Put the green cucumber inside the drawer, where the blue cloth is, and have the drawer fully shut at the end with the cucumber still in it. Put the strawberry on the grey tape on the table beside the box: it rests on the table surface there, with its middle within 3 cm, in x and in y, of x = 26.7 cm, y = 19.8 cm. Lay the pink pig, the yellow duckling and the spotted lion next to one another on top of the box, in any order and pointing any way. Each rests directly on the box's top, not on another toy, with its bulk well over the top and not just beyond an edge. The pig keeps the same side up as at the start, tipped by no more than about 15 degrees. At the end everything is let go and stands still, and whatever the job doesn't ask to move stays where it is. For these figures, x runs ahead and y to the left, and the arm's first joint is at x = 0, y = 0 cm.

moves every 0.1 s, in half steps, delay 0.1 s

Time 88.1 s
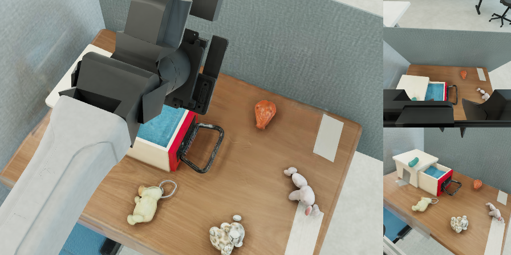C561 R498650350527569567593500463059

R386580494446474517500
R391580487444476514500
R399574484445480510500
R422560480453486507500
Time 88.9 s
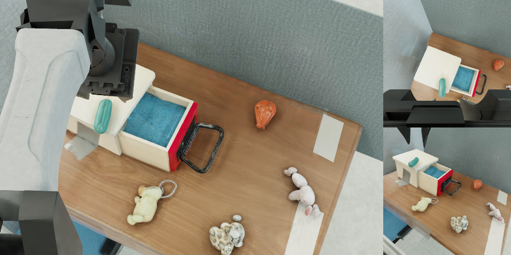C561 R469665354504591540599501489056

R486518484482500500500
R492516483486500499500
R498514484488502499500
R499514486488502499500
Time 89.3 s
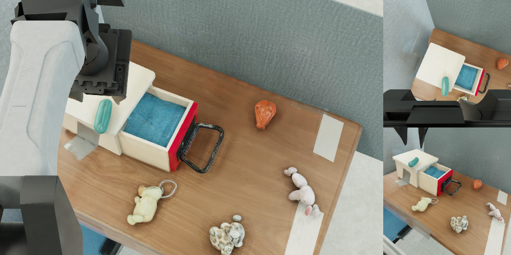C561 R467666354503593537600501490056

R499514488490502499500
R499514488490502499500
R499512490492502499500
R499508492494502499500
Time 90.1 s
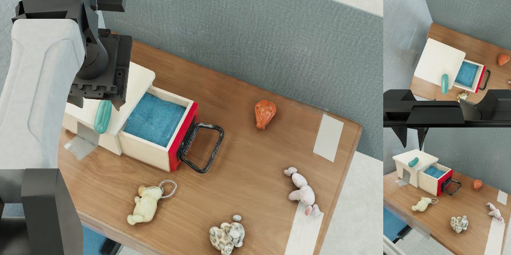C561 R467668352504595532599500489056

hold
R497516512
R494532519
R491558531502502500500
R490580537502504500500
R493580529
R495568526
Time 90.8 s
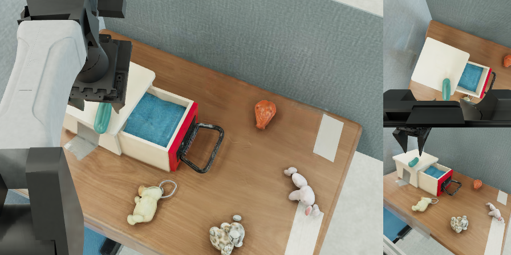C561 R466676355504595530599499488056

R498546520508502501500
R498532518510502499500
R498526516508500501500
R499524512
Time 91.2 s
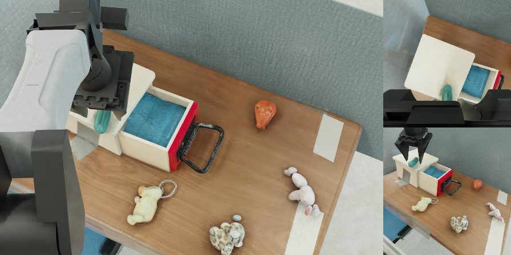C561 R465683356505595530599499487056

R499518508
R500514504
R500512502
R500510502
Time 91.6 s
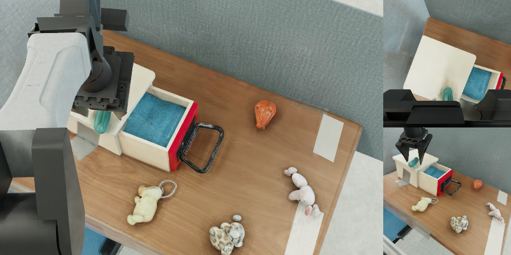C561 R465684357505595532599499487056

R500512500
R500512500
R500510500
R500504500
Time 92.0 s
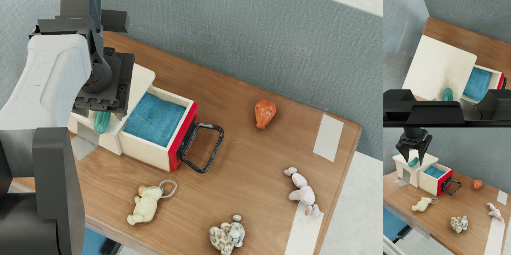C561 R465685357505595532599499487056

hold
hold
hold
hold
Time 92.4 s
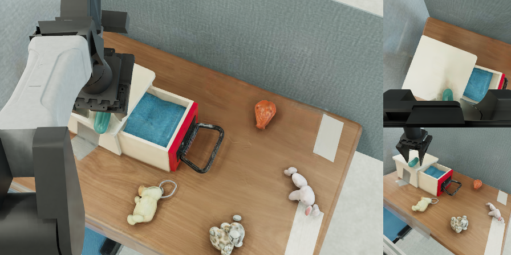C561 R465686357505595532599500487056

hold
R500500500500500498495
R500500500500500498495
R500500500500500500490
R500500500500500500490
R500500500500500500490
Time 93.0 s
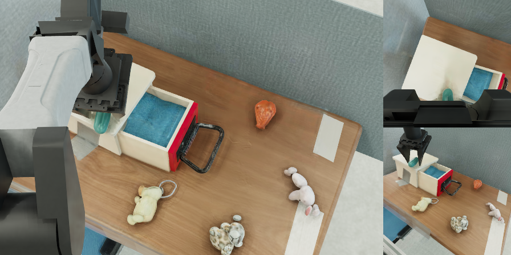C561 R465686357505595532599500487041

R500500500500500500490
R500500500500500500490
R500500500500500500490
R500500500500500500490
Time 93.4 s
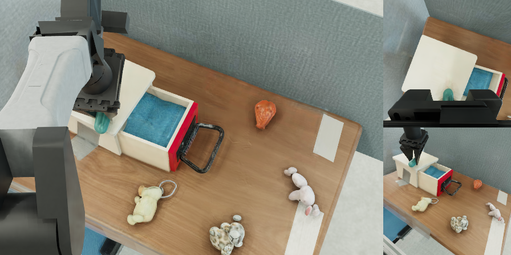C561 R465686357505595532599500487024

R500500500500500500490
R500500500500500500490
R500500500500500500495
R500500500500500500495
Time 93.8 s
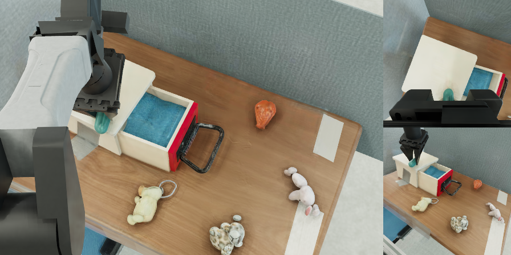C561 R465686357505595532599500487021

R500500500500500500495
R500500500500500500505
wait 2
R502482500
R504464500500502500500
R528454505500512500500
R549448511502524500500
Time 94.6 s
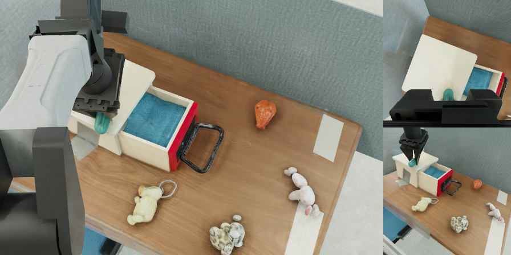C561 R465685357505595532599500487021

R579460512500536500500
R598478508498546500500
R592504505494544499500
R580520504494540499500
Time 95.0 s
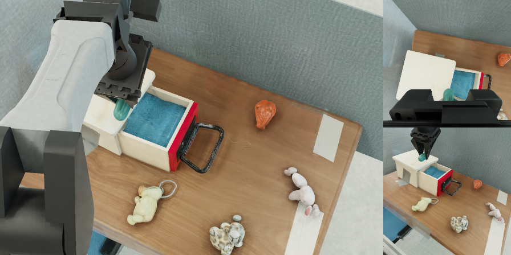C561 R477680360509594533596501471021

R548542503496528500500
R527558507500518498500
R513560509502510498500
R507558509502506498500
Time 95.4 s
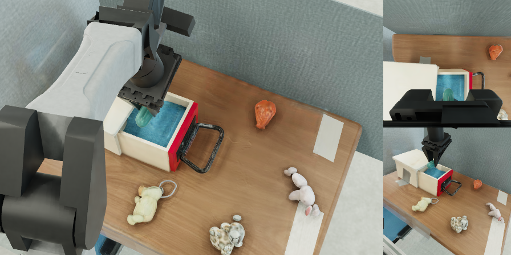C561 R484687359513595528591500458021

R507542513504504496500
R509526515508504497500
R509516515506504497500
R507512513506504497500
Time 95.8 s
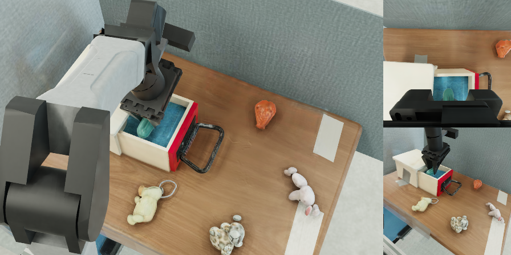C561 R484694359513595527591500458021

R507508511504504496500
R505506507
R506502505
R506502505
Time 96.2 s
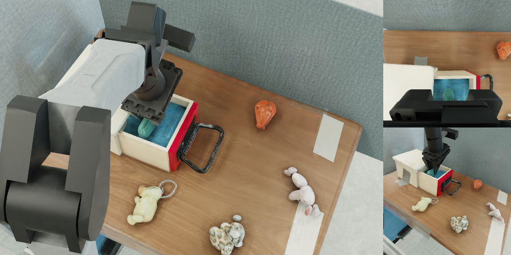C561 R485695360514595529591500458021

R506502503
R504502500
R504502500
hold
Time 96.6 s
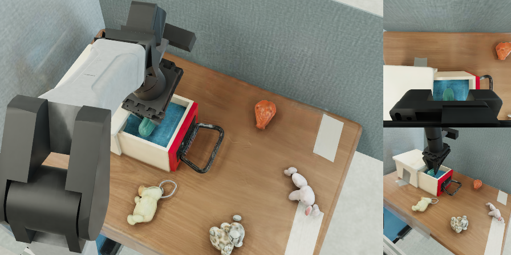C561 R485695360514594530590500457021

hold
hold
hold
hold
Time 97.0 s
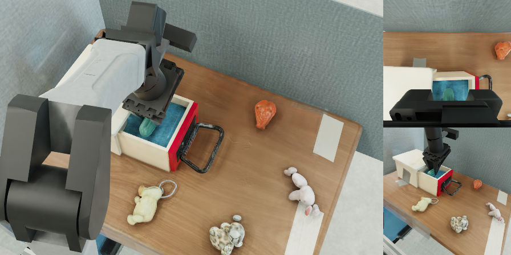C561 R485696360515594529590499456021

R500500500500500502515
R500500500500500502515
R500500500500500502512
R496500502
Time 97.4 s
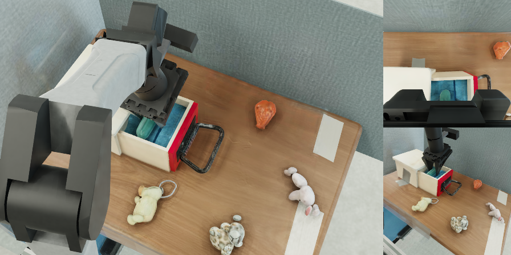C561 R486696360516594529590498456036

R496500502
R496500502
hold
hold
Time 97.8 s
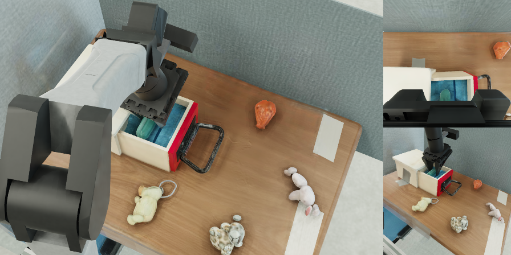C561 R486696360516594529590498456036

R498482502
R498462502
R506438499502498504500
R515418493505500509500
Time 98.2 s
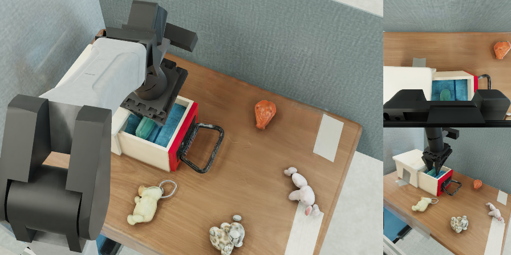C561 R485694360515595529590499456036

R540430478510500519500
R560444462513500527500
R558458460515496528500
R544470466515492526500
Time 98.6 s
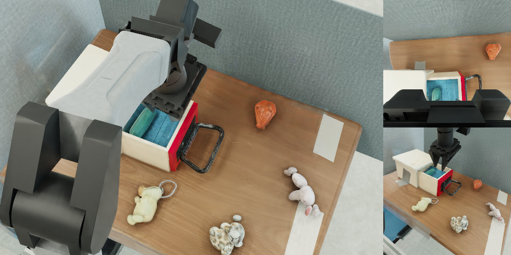C561 R493688358507594532587511452036

R514476477512488519500
R498480484509486513500
R489480487507488507500
R491482487504492504500
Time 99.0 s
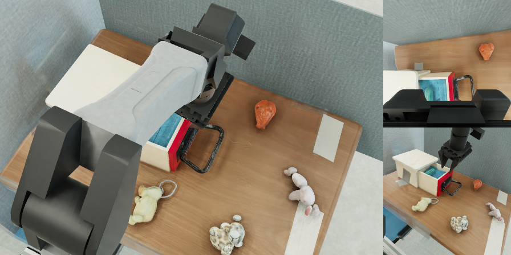C561 R499686356497593538586522453036

R493482487502494500500
R497482488
R499482488
R499482488
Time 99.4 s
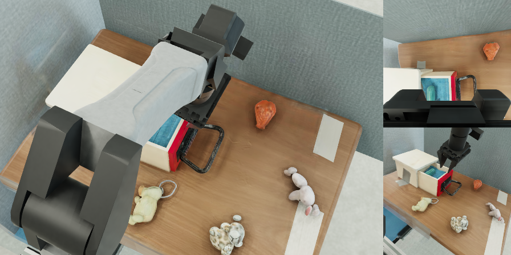C561 R498686356494592538586524455036

R499484490
R501488492
R501496494
R500502496
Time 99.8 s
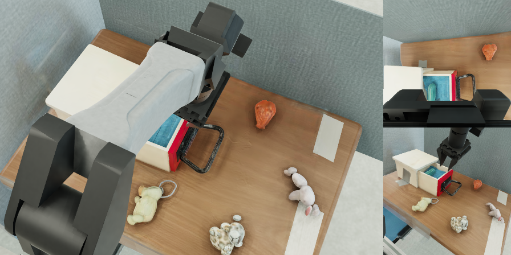C561 R497684355495592539587523457036

hold
hold
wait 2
R515504495505500511495
R527510491512500521495
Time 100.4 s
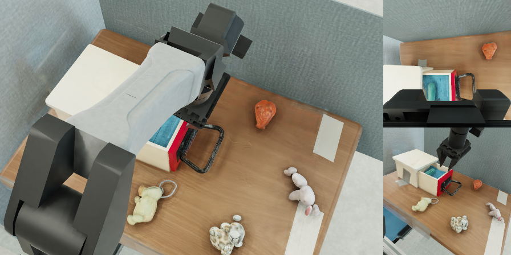C561 R497684354494592539587524457035

R542524482518500538490
R544538480523498551490
R523564492523494547490
R499582506522490540494
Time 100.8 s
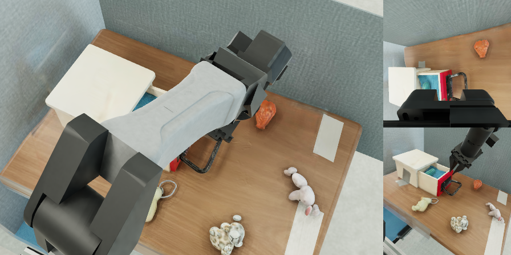C561 R506687350482587546579541455015

R467568525519490526491
R449546545518490516495
R436520558516494506500
R423506568512496501495
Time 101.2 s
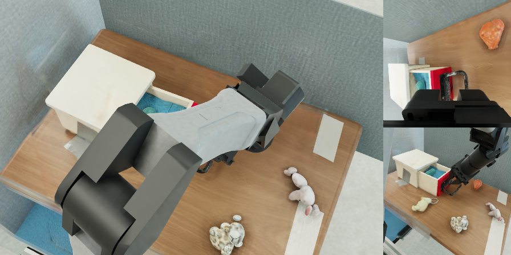C561 R502697349468581549573555459003

R416498570510500501500
R412492569508502501500
R425492563508506501500
R438492558506508499500
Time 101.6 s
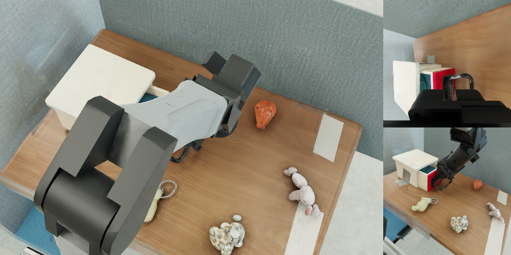C561 R488699356464579549574556463000

R455492550506510499500
R465492545506508497500
R476492540508508497500
R480492538508506497500
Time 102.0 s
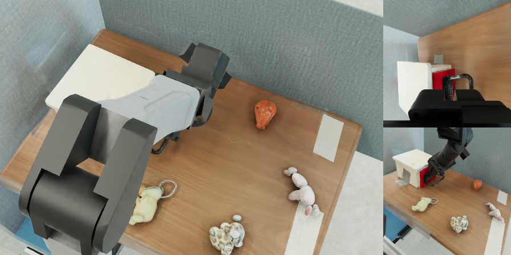C561 R479699360465580549573556462000

R484492535508506497500
R487492533508504497500
R493492529508504497500
R497492528508502497500
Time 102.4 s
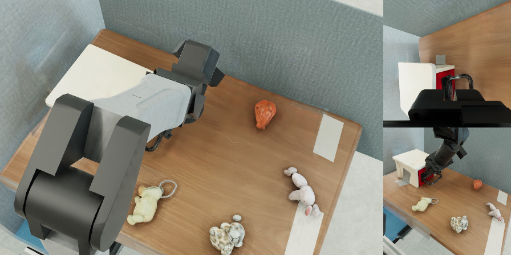C561 R477699361465580549573556460000

R497492528510502497500
R497492526508502497500
R498492524508502497500
R496492524508500497500
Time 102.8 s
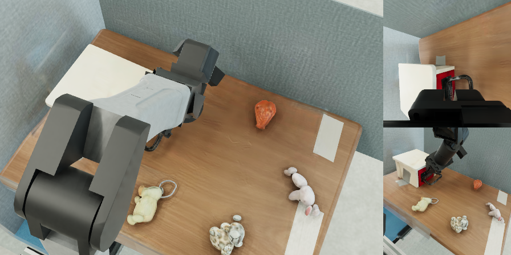C561 R477699362466580550573556460000

R496492522508500499500
R496492520508500499500
R496492520508500499500
R496492520508498499500
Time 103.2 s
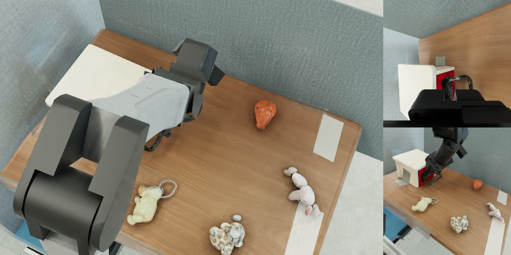C561 R477699362467580550573555459000

R496492520508498499500
R496492520508498501500
R496492520508498501500
R496492520508498501500
R496492520508498501500
R496492520508498501500
R496492520508498501500
R505476515508498501540
R515460510508498501540
R519442506510498501539
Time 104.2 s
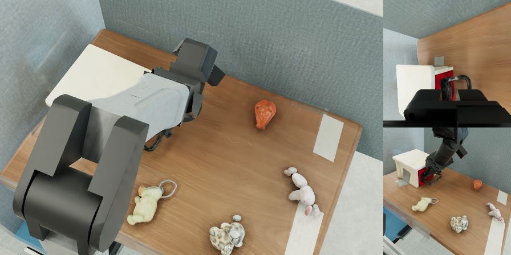C561 R479700361470582549574552458015

R511420511513496509519
R511412493514500505500
R522420464506508499500
R543452410491520489500
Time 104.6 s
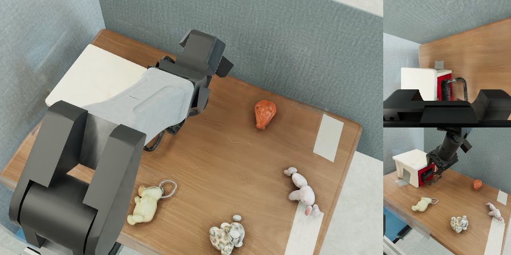C561 R483693363474581553576551460042

R557474377480528484500
R577510341464536478500
R584536326452542475500
R585546318448540475500
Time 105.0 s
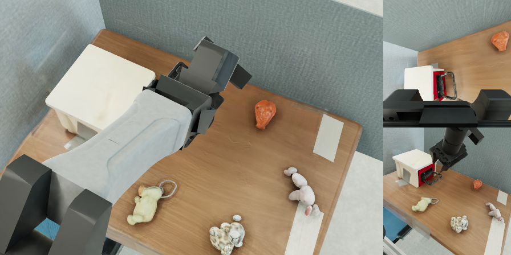C561 R492684351491581557574544450043

R583544318446540474500
R578542323448536475500
R572540328448534477500
R556536345451528483500
